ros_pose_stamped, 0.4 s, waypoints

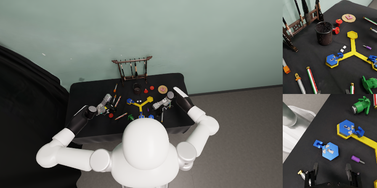R 381 -128 79, -31 53 -79, 86 50 0, 63. L 444 237 144, 45 -54 -71, -76 -65 0, 56. Camera 0 -2 1267, 44 0 -90, -5 -100 -2
right_pose: {position: {x: 0.3812, y: -0.1283, z: 0.0790}, orientation: {x: -0.471, y: -0.820, z: -0.162, w: 0.284}}
right_gripper: {position: 0.0631}
left_pose: {position: {x: 0.4437, y: 0.2370, z: 0.1438}, orientation: {x: 0.839, y: -0.388, z: 0.345, w: 0.163}}
left_gripper: {position: 0.0560}

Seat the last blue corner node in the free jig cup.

right_pose: {position: {x: 0.3796, y: -0.1234, z: 0.0708}, orientation: {x: -0.443, y: -0.837, z: -0.149, w: 0.284}}
right_gripper: {position: 0.0642}
left_pose: {position: {x: 0.4494, y: 0.2562, z: 0.1508}, orientation: {x: 0.852, y: -0.355, z: 0.354, w: 0.150}}
